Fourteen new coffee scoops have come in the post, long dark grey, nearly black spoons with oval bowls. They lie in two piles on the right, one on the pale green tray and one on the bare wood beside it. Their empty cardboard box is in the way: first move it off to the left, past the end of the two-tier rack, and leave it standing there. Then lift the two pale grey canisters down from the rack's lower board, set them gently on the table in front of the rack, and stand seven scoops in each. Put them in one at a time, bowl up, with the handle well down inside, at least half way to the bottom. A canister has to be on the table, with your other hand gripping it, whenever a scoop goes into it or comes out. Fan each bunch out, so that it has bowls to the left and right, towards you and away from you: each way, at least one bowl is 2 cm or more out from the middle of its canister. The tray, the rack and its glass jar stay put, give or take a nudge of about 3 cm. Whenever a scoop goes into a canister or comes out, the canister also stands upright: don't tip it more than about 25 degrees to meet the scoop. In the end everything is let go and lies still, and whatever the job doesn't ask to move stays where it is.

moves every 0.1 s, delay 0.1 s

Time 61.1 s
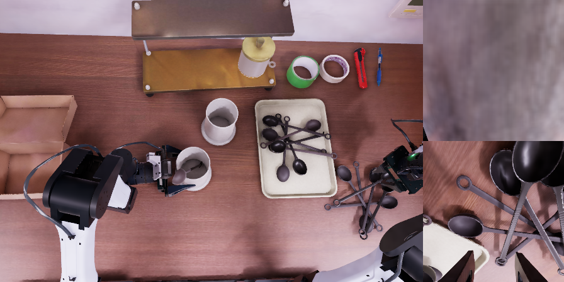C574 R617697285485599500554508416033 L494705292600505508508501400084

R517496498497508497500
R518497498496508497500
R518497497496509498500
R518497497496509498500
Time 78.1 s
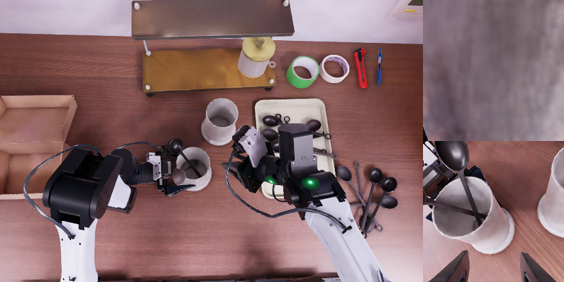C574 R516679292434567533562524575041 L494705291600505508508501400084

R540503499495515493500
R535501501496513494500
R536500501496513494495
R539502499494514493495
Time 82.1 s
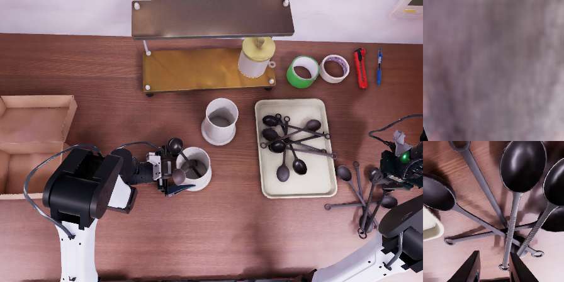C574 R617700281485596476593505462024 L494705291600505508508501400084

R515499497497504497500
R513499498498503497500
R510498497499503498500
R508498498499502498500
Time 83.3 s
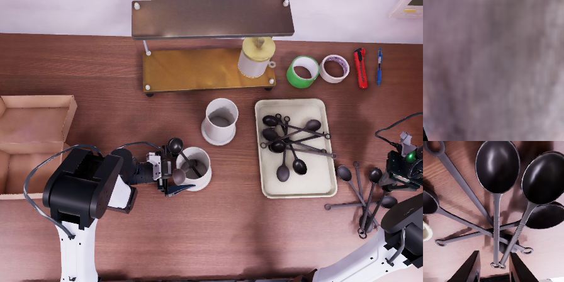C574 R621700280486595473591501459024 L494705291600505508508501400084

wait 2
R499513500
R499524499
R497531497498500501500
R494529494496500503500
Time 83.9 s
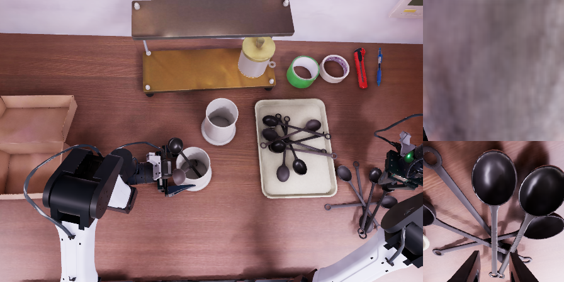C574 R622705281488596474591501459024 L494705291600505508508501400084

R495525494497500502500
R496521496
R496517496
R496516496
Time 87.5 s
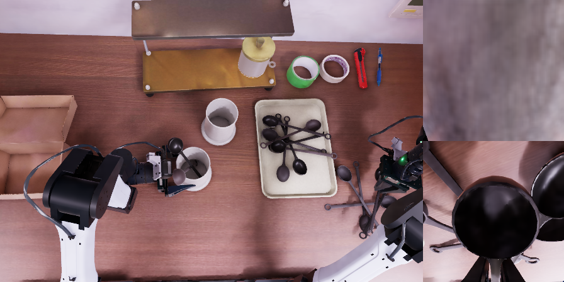C574 R620706278483593468591503459012 L494705291600505508508501400084

R505480506505500496490
R504480506505500496490
R504483505504500497490
R502488503503500498490
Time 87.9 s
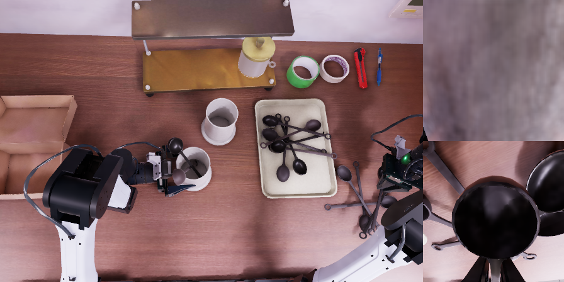C574 R620703279485594470591502459012 L494705291600505508508501400084

R501496502
hold
R499502500
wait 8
R489498500503496501490
R478494501506493502490
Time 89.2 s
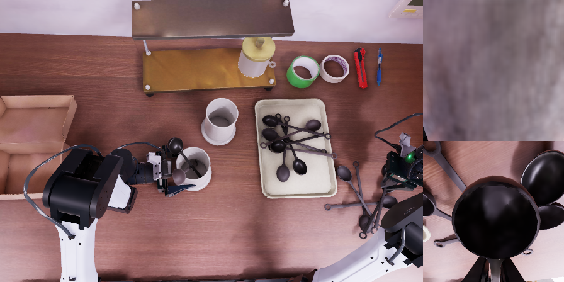C574 R621701279486595472591501459012 L494705291600505508508501400084

R465487501510490503490
R457481505513487504490
R457482507513487504490
R457485507512487506490
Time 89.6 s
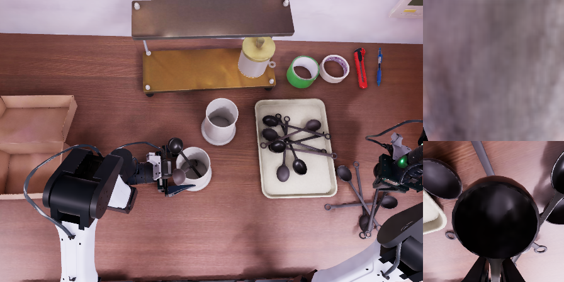C574 R611696279488597481595506469012 L494705291600505508508501400084

R456487505512486506490
R459489504511487506490
R457487505512487506490
R456487506513486507490
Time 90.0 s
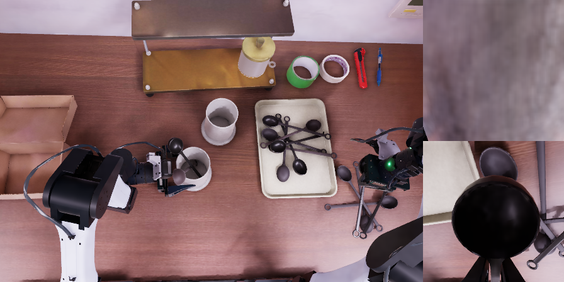C574 R599692280486599492598513483012 L494705291600505508508501400084

R459490504511487507490
R458489505511486507490
R455489504511486507490
R459490504510487507490
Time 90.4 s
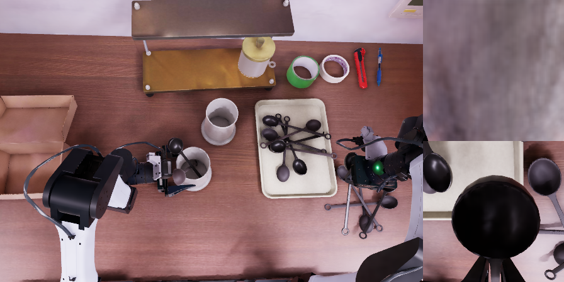C574 R589688282482598501598518496012 L494705291600505508508501400084

R458488504511486508490
R457488504512486508490
R460491503510487507490
R458489503510486508490
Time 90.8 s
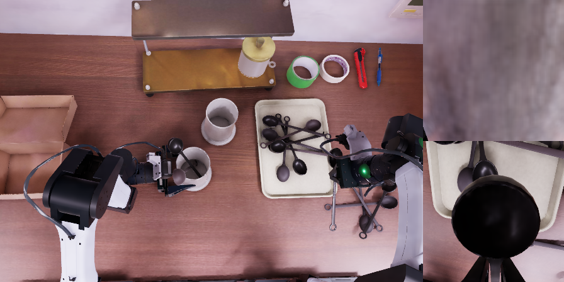C574 R576682283476597511596522514012 L494705291600505508508501400084

R456489503511485509490
R461491502509487508490
R459489501510486508490
R457489502510485509490
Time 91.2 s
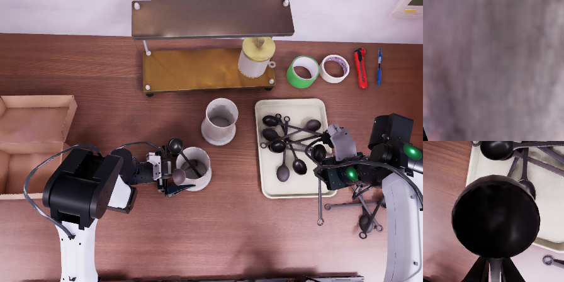C574 R566679285470594517593524528012 L494705291600505508508501400084

R461491501508486508490
R460490501509486509490
R457489501510485509490
R461491499508487509490
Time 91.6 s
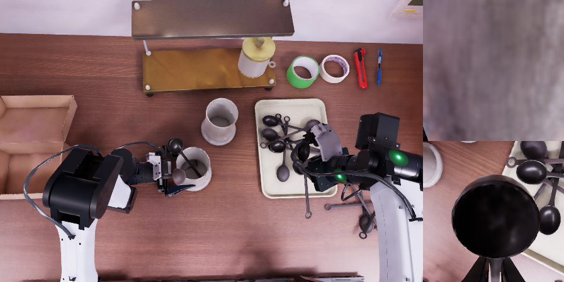C574 R555675286463590522586525544012 L494705291600505508508501400084

R460489499508486509490
R457489499508484510490
R462491499507486509490
R461490498507485509490
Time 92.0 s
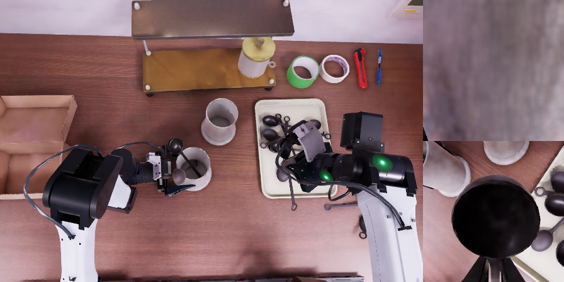C574 R542670288452584526576525560012 L494705291600505508508501400084

R458488498508484510490
R463490497507486509490
R462488497508486509490
R458487498508484510490
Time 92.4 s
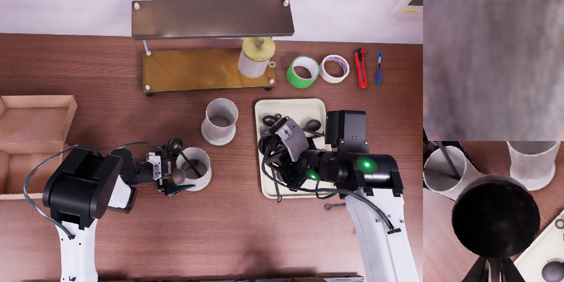C574 R533667289445579526566523571012 L494705291600505508508501400084

R463490496506486509490
R462489497506485510490
R459486499508484510490
R464489498506486509490
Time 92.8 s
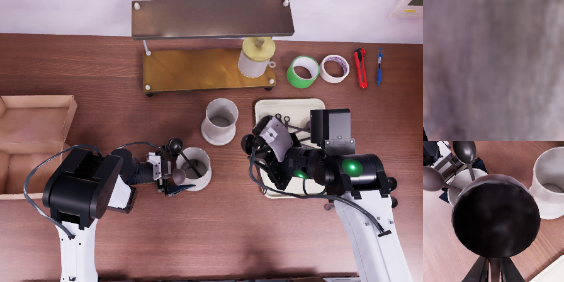C574 R523663289436572525554519582012 L494705291600505508508501400084

R463487499506485509490
R459486501507483510490
R464487501506485509490
R463486500506485510490
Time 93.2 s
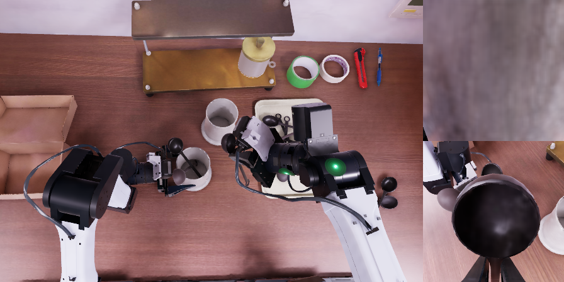C574 R512659290427565521540515591012 L494705291600505508508501400084

R459484501507483511490
R464487500506485509490
R463487498505484509490
R460485499507483510490
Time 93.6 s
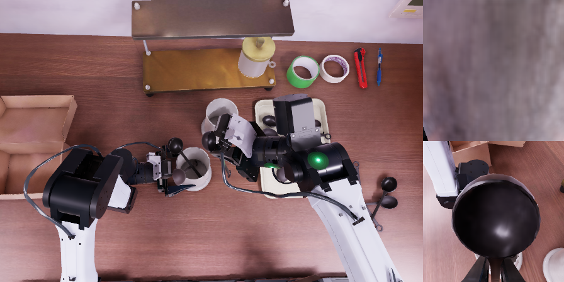C574 R501655290420558514524509597012 L494705291600505508508501400084

R465486500506485510490
R463488498505484510490
R459487498506482510490
R465490498505485509490
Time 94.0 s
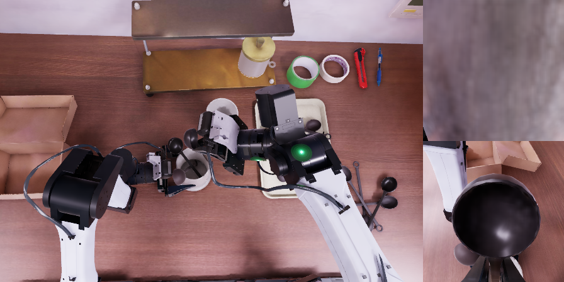C574 R492651292414551508511503599012 L494705291600505508508501400084

R477510497503489504490
R486527497501493499490
R488542497499495495490
R491554496497496492490
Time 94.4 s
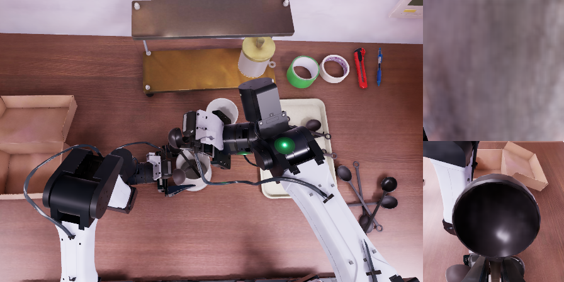C574 R485653292412547502500496600012 L494705291600505508508501400084

R493558497497498491490
R495556498498499491490
R496542497497499493490
R496539496497499493490
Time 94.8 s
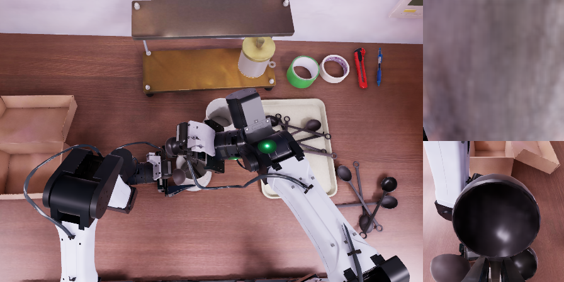C574 R484667292416554501499497600012 L494705291600505508508501400084

R496536497498499494490
R496538495497499494490
R496535495496499494490
R496530495496499495490
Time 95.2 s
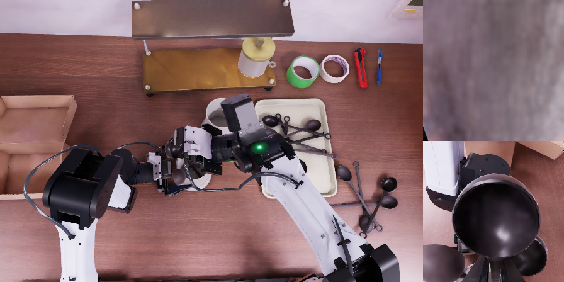C574 R484673293418557502500496600012 L494705291600505508508501400084

R496526495497498496490
R497525495497498496490
R497525494497498496490
R496524494497499497490
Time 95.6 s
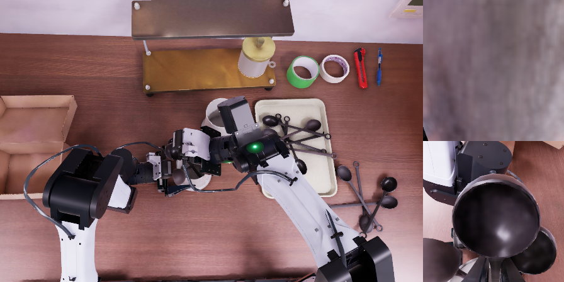C574 R484677293420560502499497600012 L494705291600505508508501400084

R496524494497499497490
R497524493496499496490
R497522493496499497490
R497519494496499497490
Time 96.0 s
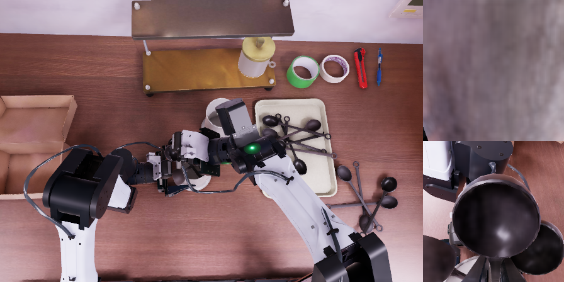C574 R484680293421561502500496600012 L494705291600505508508501400084

R497516493496499498490
R497515494496498498490
R497514493496498498490
R497514493496498499490
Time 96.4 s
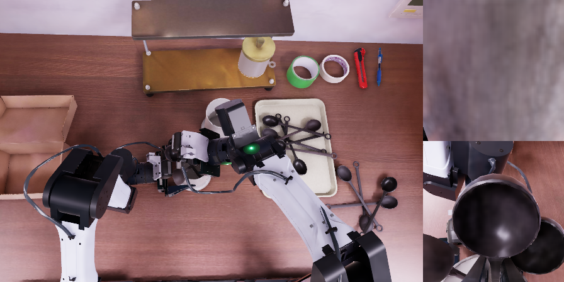C574 R484682293421562502499496600012 L494705291600505508508501400084

R497511494497499499490
R498507495
R498505497
hold
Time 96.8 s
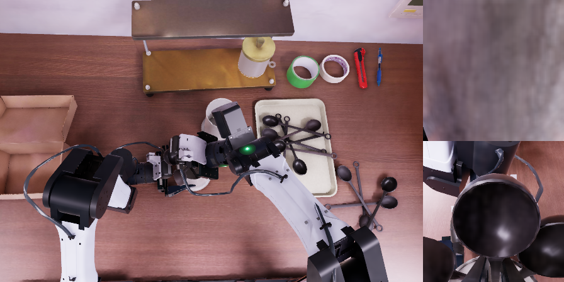C574 R483684291422563499498499600012 L494705291600505508508501400084

hold
hold
R500499500500500500531
R500499500500500500531
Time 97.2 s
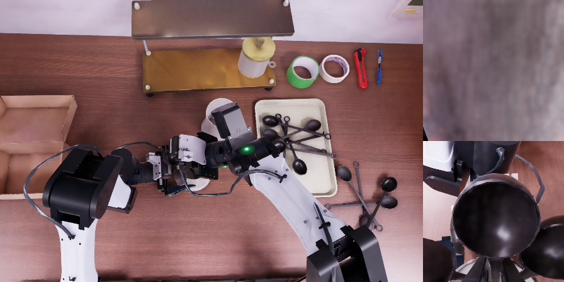C574 R483685291422563499498499600016 L494705291600505508508501400084

R500499500500500500521
R502500503
R501500502
R501500502
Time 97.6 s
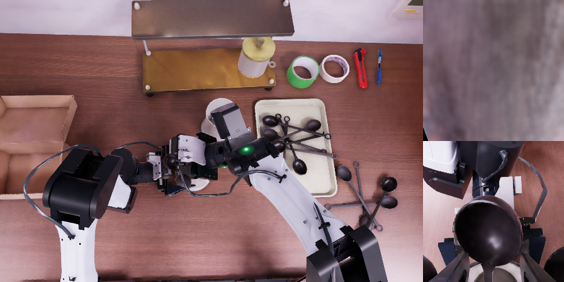C574 R483684291422562498497499600041 L494705292600505508508501400084

R510493503
R519486503
R526477503
R527466505505499503500
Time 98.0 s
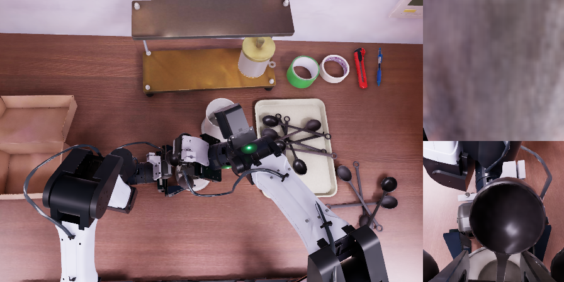C574 R487686290424565496499505600041 L494705291600505508508501400084

R529458506507500504500
R532456506507501504500
R521463505507501504500
R523474504504506502500
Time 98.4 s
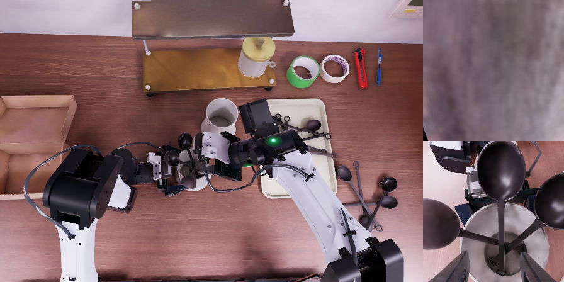C574 R499679290426567498503507600041 L494705291600505508508501400084

R529484499500511498500
R525487499499510498500
R530494496496513496500
R535500495493516494500
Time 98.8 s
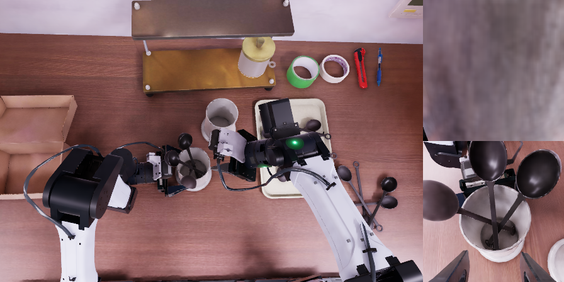C574 R506677290427568504512507599041 L494705291600505508508501400084

R529499495494513495500
R531498496494514495500
R535500494493516494500
R529499495495514496500
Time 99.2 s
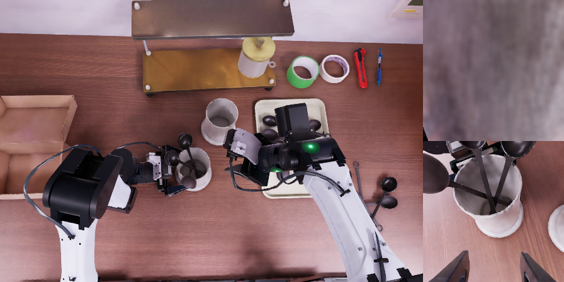C574 R516679289433574508527514595041 L494705291600505508508501400084

R530499496495515495500
R535500494493517494500
R529500495494514495500
R531500495494515495500
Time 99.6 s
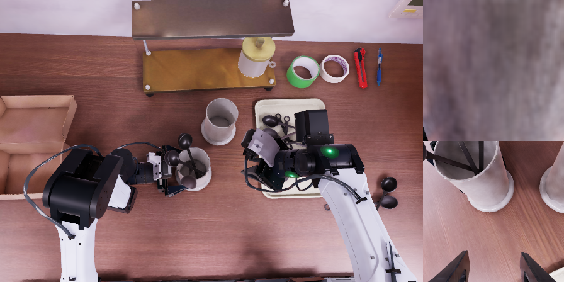C574 R526681288439579512543519588041 L494705291600505508508501400084

R535502494493516495500
R529500494495513496500
R530500495494514495492
R534501493493516494492
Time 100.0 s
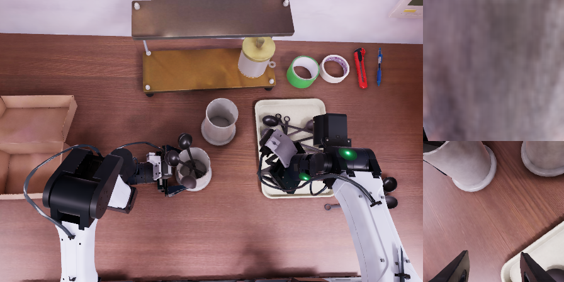C574 R537683286446583514557524578038 L494705291600505508508501400084

R528499495495514495500
R531500495495515495500
R535501493493517495500
R529500494494514496500
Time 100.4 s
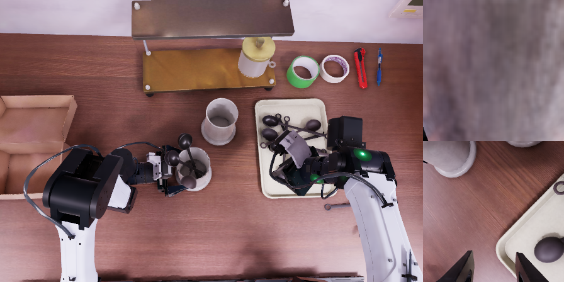C574 R546684285452587515569526567034 L494705291600505508508501400084

R530501494493514495500
R534502494492516495500
R529501497494514495500
R532502499494515495500
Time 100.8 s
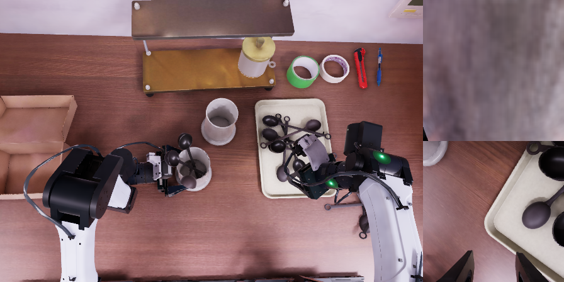C574 R556686282459590514580528553034 L494705291600505508508501400084

R536501498492517494500
R531500500494514495500
R533500500494515495500
R537500499493516495500
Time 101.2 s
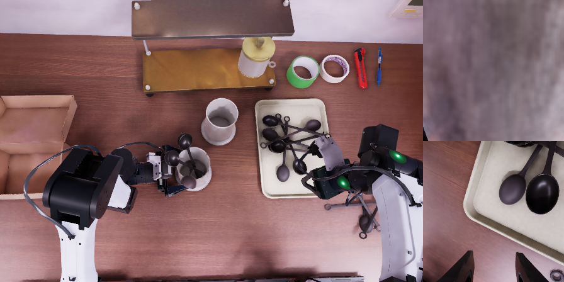C574 R566689281466593511589528536034 L494705291600505508508501400084

R532499500494514495500
R534500500494515494500
R538500498492516494500
R533499499494514495500
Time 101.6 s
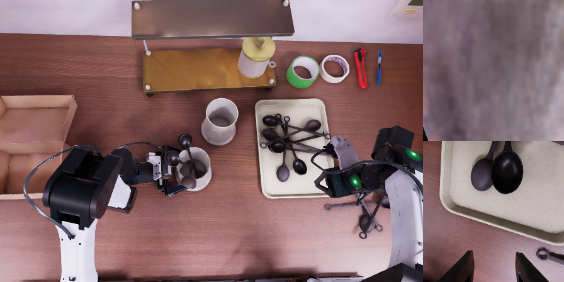C574 R575690280471595508594527521034 L494705291600505508508501400084

R535501498493515495500
R538501497492517494500
R533500499494514495500
R535501497492515495500
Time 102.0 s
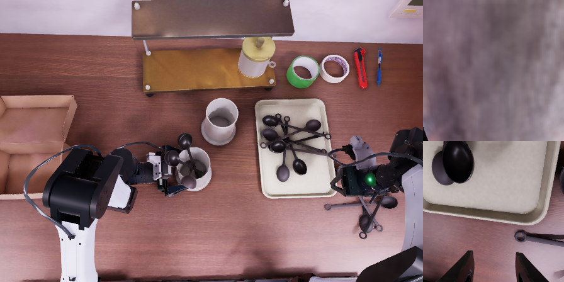C574 R586692278475597504597524503034 L494705291600505508508501400084

R538500496491517495500
R534500498493514495500
R536501496492515494500
R539501496491516494500
